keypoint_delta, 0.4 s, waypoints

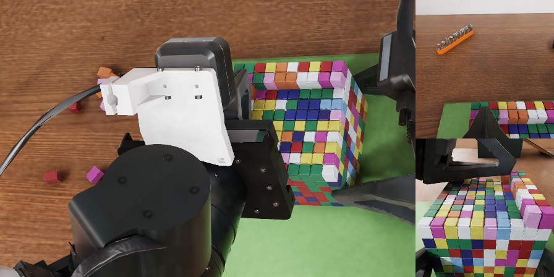R -151 670 336, -98 14 17, 17 0 99, 81. L -218 617 364, 17 33 93, 98 1 -18, 0. Camera 698, -33 83 44, 93 37 0

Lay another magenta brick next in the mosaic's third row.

R500500501501498503499500494 L497452498502493501502494501
